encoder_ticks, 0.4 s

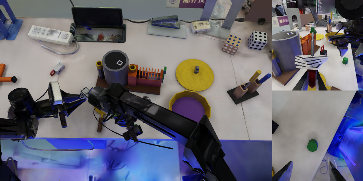R joints 55 131 115 -81 12 122, 271 13 62, 8 -21 -97, -92 -39 1, 56. L joints 8 104 34 56 79 18, 346 178 121, 32 -95 -6, -95 -32 -3, 15. Camera -11 8 840, 47 -2 -88, -2 -100 1
2678,3533,3351,1128,2181,3435,56,2137,3234,2434,2682,2942,2253,15

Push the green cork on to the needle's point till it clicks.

2676,3530,3347,1125,2198,3435,57,2137,3235,2436,2662,2954,2259,0
